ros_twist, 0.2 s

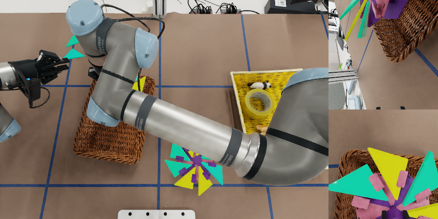R 528 141 159, 0 0 -100, -6 -100 0, 27. L 628 341 132, 56 -62 -55, -37 40 -84, 30. Camera 189 -19 812, 35 -1 -94, -1 -100 1

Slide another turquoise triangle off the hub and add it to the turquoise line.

right_twist: {linear: {x: 0.000, y: 0.000, z: 0.000}, angular: {x: 0.00, y: 0.00, z: 0.00}}
right_gripper: {position: 0.000}
left_twist: {linear: {x: -0.118, y: -0.162, z: 0.074}, angular: {x: -0.09, y: -0.11, z: -0.46}}
left_gripper: {position: 0.030}
